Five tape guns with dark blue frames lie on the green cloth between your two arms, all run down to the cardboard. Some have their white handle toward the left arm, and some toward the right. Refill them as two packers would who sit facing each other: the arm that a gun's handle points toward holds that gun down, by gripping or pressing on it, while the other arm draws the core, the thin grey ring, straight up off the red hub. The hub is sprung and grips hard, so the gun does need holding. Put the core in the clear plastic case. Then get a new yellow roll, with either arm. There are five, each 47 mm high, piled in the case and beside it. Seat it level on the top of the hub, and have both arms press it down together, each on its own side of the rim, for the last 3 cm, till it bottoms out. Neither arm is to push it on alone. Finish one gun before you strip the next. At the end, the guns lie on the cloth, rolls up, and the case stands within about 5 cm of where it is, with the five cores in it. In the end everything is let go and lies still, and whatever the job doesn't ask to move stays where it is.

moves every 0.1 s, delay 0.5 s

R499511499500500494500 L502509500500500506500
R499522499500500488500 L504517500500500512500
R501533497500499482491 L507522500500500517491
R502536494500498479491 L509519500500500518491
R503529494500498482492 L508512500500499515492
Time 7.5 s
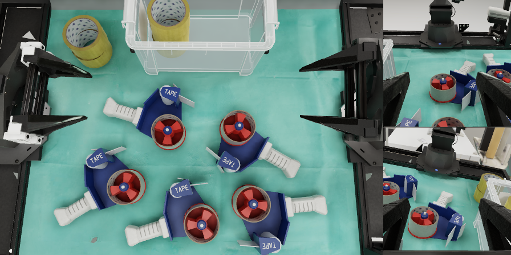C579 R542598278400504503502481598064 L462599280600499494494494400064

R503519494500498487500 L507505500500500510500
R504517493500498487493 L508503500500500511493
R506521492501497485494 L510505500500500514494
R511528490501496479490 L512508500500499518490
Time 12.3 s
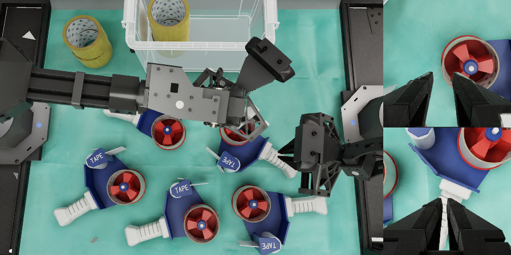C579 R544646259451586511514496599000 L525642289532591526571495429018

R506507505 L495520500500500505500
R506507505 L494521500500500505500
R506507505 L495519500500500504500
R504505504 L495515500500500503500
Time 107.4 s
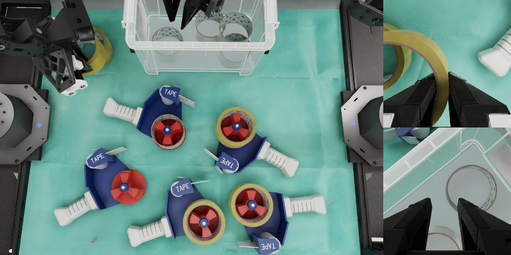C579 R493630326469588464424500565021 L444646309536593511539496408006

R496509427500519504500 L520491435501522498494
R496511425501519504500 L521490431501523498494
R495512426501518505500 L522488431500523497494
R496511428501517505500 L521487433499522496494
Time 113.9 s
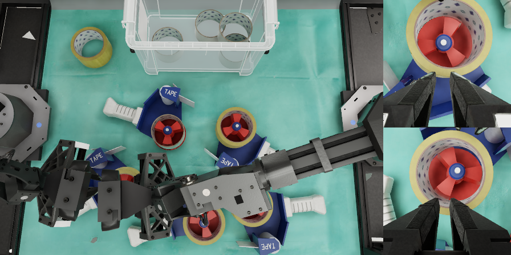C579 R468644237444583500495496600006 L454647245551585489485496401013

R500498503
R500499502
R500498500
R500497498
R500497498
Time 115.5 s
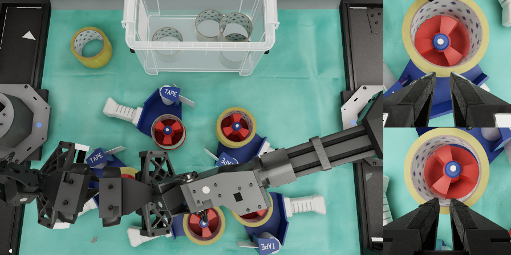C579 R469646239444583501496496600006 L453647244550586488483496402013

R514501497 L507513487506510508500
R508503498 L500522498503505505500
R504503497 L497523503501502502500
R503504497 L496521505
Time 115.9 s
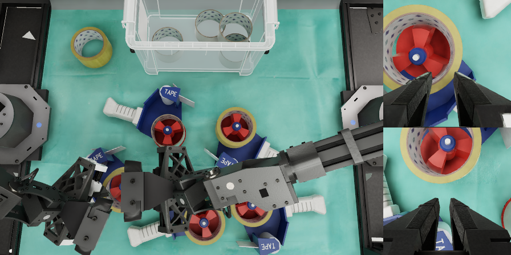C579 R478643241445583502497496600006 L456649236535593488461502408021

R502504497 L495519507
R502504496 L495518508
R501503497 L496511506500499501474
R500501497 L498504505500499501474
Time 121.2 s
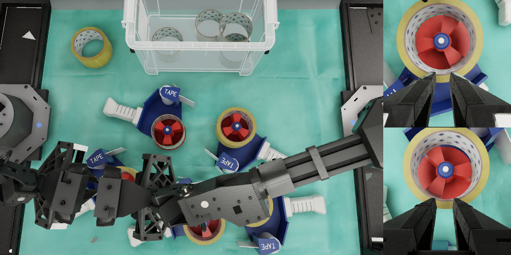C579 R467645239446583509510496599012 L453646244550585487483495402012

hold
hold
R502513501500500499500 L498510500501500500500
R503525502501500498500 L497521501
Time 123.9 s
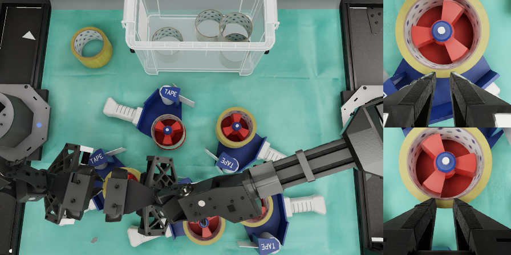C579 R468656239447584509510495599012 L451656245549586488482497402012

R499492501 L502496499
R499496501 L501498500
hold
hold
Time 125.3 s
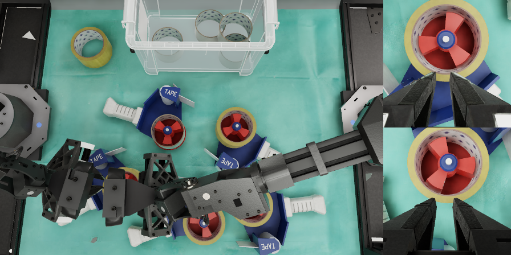C579 R470649240446584503498494600012 L454651247551585485477497403012

R517505518501484491500 L504506528498503503500
R517503518502483492500 L505507528498503503500
R517501520503481492505 L507506531498503503500
R518499522503479491505 L509504532498504502500
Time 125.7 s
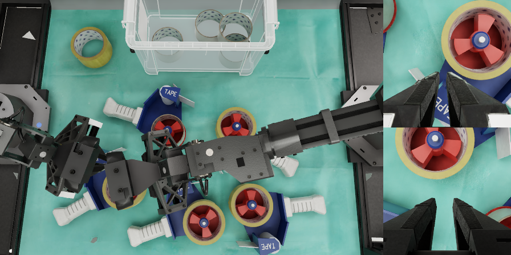C579 R476646247453588493473493596012 L456649257551584482469498405006

R521503525505475489500 L511503538498506502494
R523506529506473488500 L512504542498506502494
R522512527506475490500 L511509539497505502500
R520518524506478491500 L509515533497504502500
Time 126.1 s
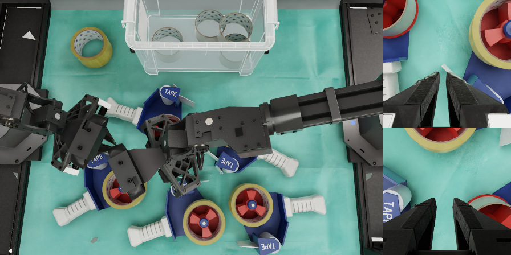C579 R483646253463592486451493587013 L458649267548585479461499408005

R512524513503487494500 L505520518497502501500
R506527505501495495500 L502522508
R505527500500499495500 L500515501
R506524499499500495500 L497511499498498502500
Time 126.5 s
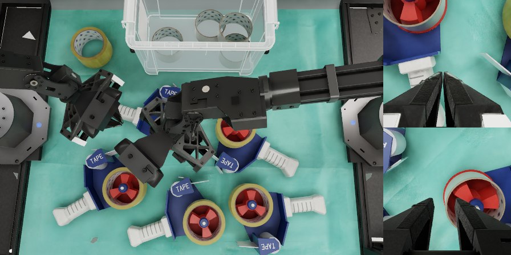C579 R491645262477596484425493565016 L462651281545586474451499413000

R507522499499500495500 L494508499498498503500
R507521499499500495500 L494508498498498503500
R506519499499501495500 L494507498498499503500
R506519499499501495500 L494507498498499503500
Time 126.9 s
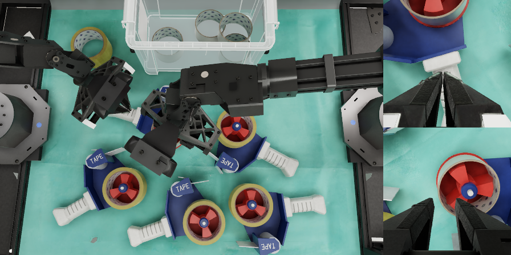C579 R494646268481597485415492553016 L464655288544585472447499415000

R505515499499501496500 L495505498498499502500
R503509499 L496504500
R501504500 L498502500
R501502501
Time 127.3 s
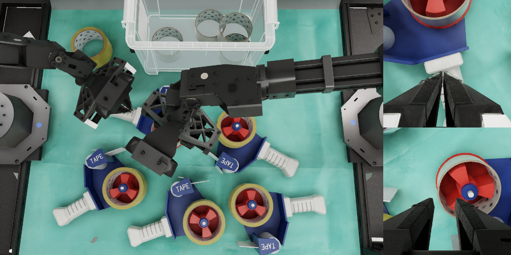C579 R494648268482597485415492552016 L465656288544585472447499415000

hold
hold
hold
hold
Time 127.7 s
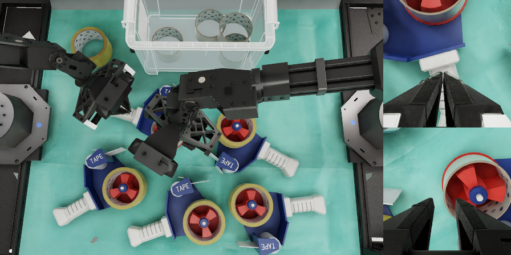C579 R496651267485598485415495552016 L463657287543586471448497415000

R501512501500500499500 L498509499500500501500
R502524501 L497518499
R502529500 L498519500
R501527501 L499516500
R500521500 L501509500
R500516500 L501505500500499499500
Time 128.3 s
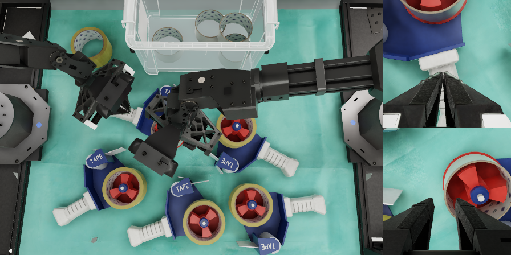C579 R496652267486598484415496553016 L463658287542586471448496414000

R500512499 L499504500
R500507499 L497506499
R500503499500499499484 L495507498
R501502500500499499484 L493509498
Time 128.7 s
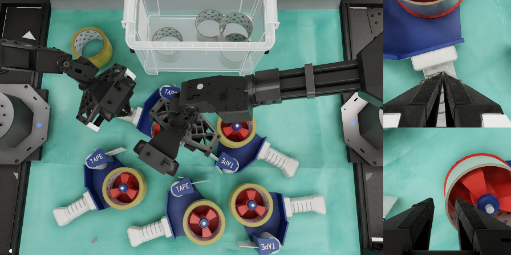C579 R496661268486598484416497554016 L463664287542586471448496414000

R500501500500499500494 L492509498
L491510498
R496490499500498501500 L491510498
R493481499501498502500 L492510498500501503500
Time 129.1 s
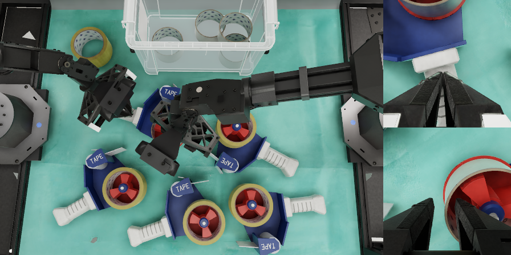C579 R496665268486598484416497554012 L463664287544585471449497414000

R492475499 L492510498500501503500
R491469499500500504500 L491510498500501503500
R491466499500500504500 L491510498500501504500
R491461498500500505500 L491510497500501504500
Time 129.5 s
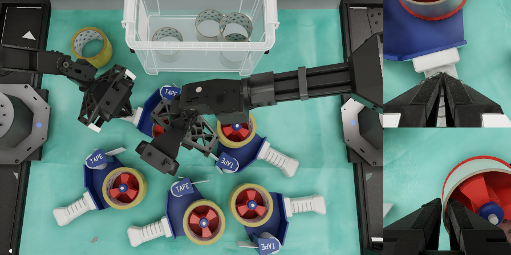C579 R496665268487598484416497554001 L463664287546584471449498414000

R491457498500500506500 L491510497501502504500
R491453498500500507500 L491510498501502504500
R492443499500500507500 L491509498501502504500
R492436499500500507500 L491509498500502504500
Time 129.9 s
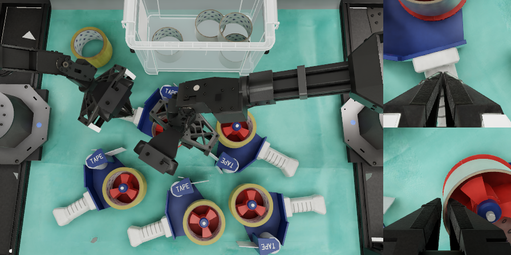C579 R497663268490598485415499553001 L464664287546584471450498414000

R496434509500499507500 L496496499500502503514
R500442519501498506500 L502482501501502503507
R503440535503497506500 L494477508501496503507
R505435548504497507500 L488473515503491501500
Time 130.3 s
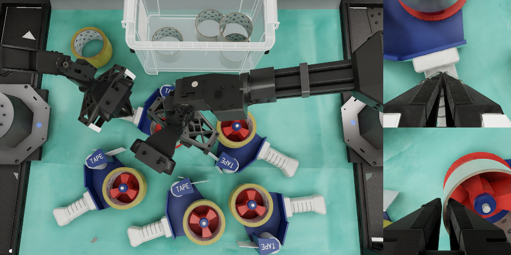C579 R496657269491598485415500553001 L464664287546584472450498413000

R508432556505497508500 L481476526504485500509
R510432560505496508500 L475481532504481501507
R509448566504498505500 L473485536503479503510
R509465571502500503500 L474487538502480504507
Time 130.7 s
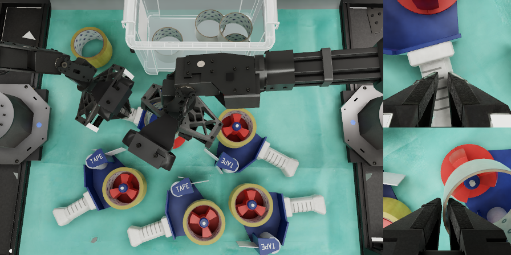C579 R496641272488598485414497551001 L461663287542586471451495413007

R509479576 L476487539502480503509
R510490578499502501500 L478484542502480503506
R509503568 L480485539502482503500
R507512556498500500500 L483486536502484502500
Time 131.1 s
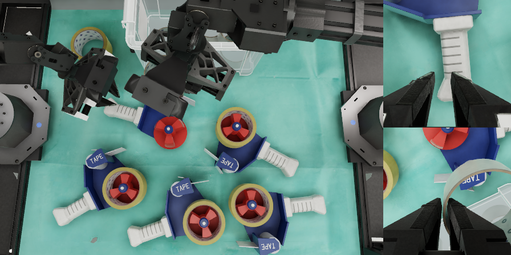C579 R499623291484598488412491546001 L455655296545587482469496405016

R507533540498495498500 L485489535501484502500
R507549529497491497500 L485491536501484503500
R506553520497492498500 L488498529501487502500
R505551514498494498500 L491505523501491502500
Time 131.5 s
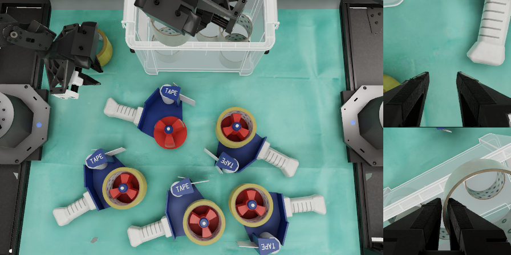C579 R502618317483598488412491547001 L446652309543590494494496400026

R502537508 L497511514501495500500
R500526503 L501515509502498500500
R499513500 L502510505
R499505498 L501505502
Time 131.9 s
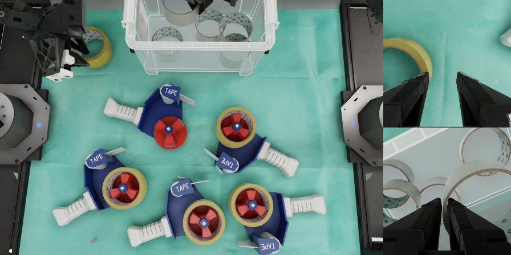C579 R506630332487598484410494542001 L439650319540592501514495401026

hold
hold
hold
hold
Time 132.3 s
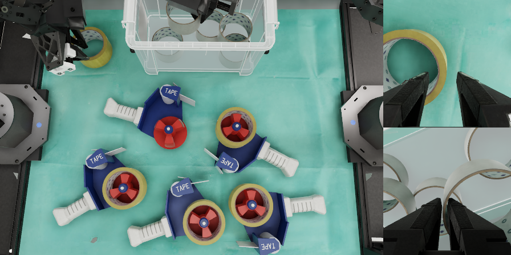C579 R507643336488598482408496539001 L437654324539592504520496402026

hold
R501511498499500499500 L501512499
R502522498 L500522499499500500500
R502526498 L500528499
R501523499 L500529499
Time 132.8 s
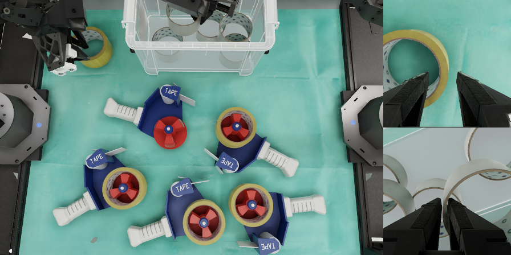C579 R507644336488598482408496539001 L437654324539592505520497402026

R501518500 L500524500
R501515500 L500518500
R500509501 L501509499
R500504500 L500504499
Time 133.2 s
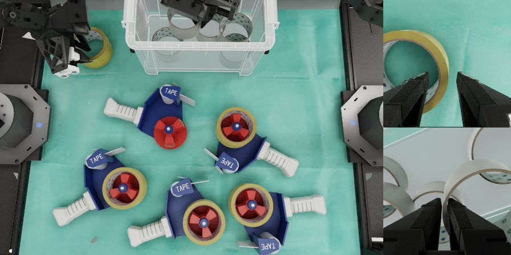C579 R507648335489598482408497539001 L437659324539592504520496402026

R500501500499500499521 L500501499500500500474
R500501500499500499521 L500501499500500500474
R499500500500500500515 L500500499500500500486
R498498501 L500500499500500500493
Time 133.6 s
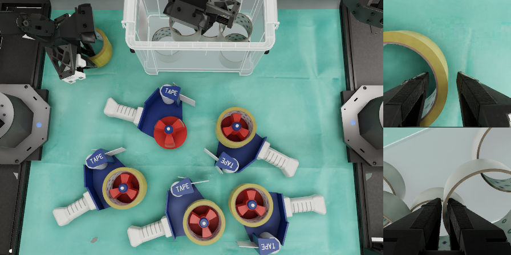C579 R508654335489598482408497539001 L437667324539592504520496402026

R498498501 L500500499500501500494
R499498501 L500500499500501500494
R499498501
R498480501 L502484501501500500494
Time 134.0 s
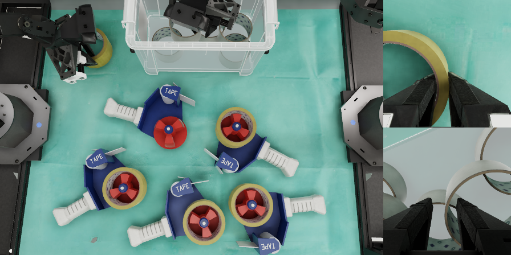C579 R508655334490598481408499539020 L438667324539592504521496402007

R496462502501500503500 L504468503502500499494
R500453497500504503500 L509460495503500498494
R503446493499508503500 L514458489503501497494
R508445484497513503500 L520463474503502498494
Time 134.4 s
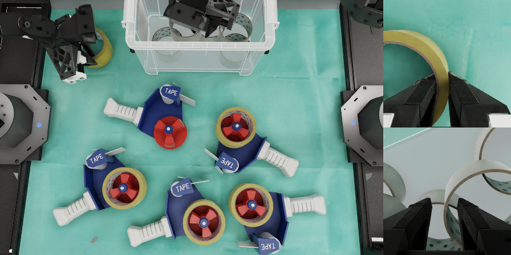C579 R508655335490598481408498539021 L438667324539592504520496402007

R511446478495517503500 L525467466503501498494
R513453471494519504500 L528471461502501498494
R514459467494519504500 L528474460502502498494
R513471458494520505500 L531476461502503499494
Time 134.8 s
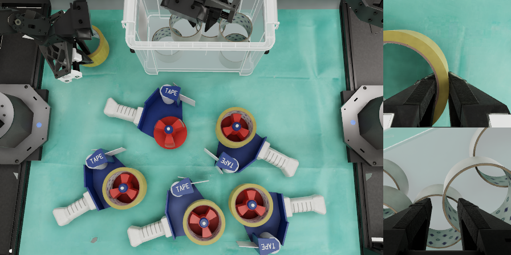C579 R507646334489597481409498541021 L438660322538592504522496402007

R512480448494521506500 L535479460502504500494
R511494441495523507500 L543479460502506499494
R512503438495524508500 L549479460502508498494
R513515439495525509500 L554481460502510497494
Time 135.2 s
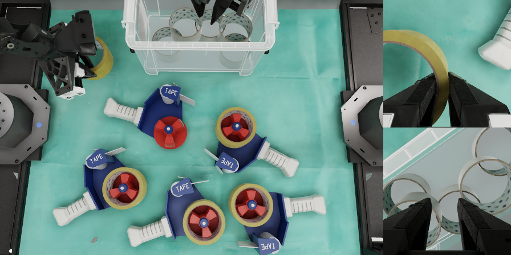C579 R510629328481596479420498560021 L444652308538592504523495403007

R514523441495526509500 L557483460501510497494
R514529443496526509500 L559485460501511497494
R514530445497526509500 L559486460500510497494
R512526453498522508500 L551488465500509497494
